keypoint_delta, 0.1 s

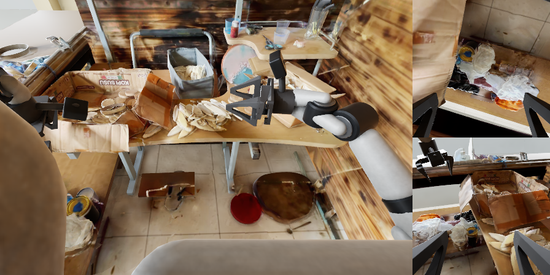R 68 284 409, -97 10 22, 22 0 98, 69. L -356 345 321, -9 99 14, 27 16 -95, 89. Base. Camera 483, 1 71 70, 100 -1 0

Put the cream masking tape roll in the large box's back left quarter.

R500500500500500500500500500 L500500500500500500499500500 B510501496
